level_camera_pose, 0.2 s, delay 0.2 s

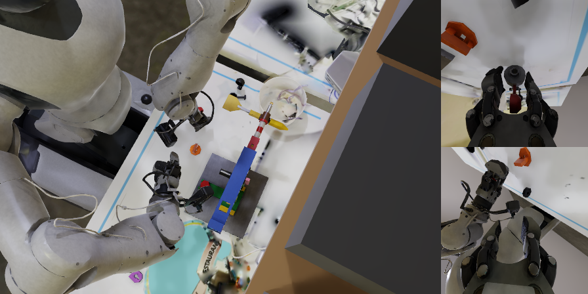R -140 1062 285, 1 49 87, -58 71 -40, 42. L -67 1163 450, 22 96 15, -57 0 82, 43. Camera 1199, 0 96 29, 100 0 0
R465766321501549587442571460042 L483791363522596515443500582043

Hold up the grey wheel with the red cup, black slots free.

R465766321501549587442571460044 L483793363522596516443500582000
